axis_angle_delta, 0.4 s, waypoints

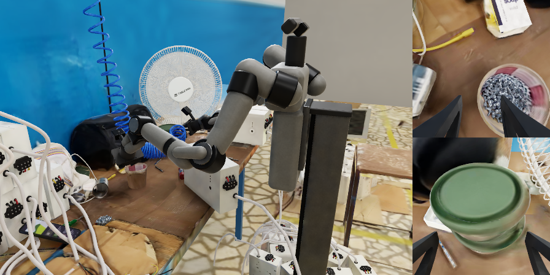R 585 -356 75, 91 3 -41, 4 -100 1, 90. L 564 140 100, 46 -42 -79, -57 -81 10, 39. Camera -151 1093 633, 35 -87 -34, -93 -37 0

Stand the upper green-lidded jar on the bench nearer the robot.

right position: 3.1 0.5 -1.4; rotation: 0.31 0.21 0.93 0.6; gripper: 9.0
left position: 0.8 -0.9 -3.3; gripper: 4.0
